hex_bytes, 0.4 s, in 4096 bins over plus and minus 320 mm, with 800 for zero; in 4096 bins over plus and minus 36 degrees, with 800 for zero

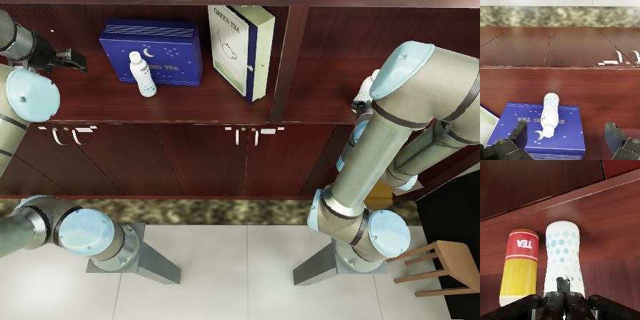R 489 812 683, 36 48 80, -90 -2 42, 0. L -448 536 561, 1 88 47, -100 2 0, 87. Camera 947, 1 88 48, 100 -1 0

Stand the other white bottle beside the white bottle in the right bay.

7C37AA5BDA6A806906FF4800800800800800800000
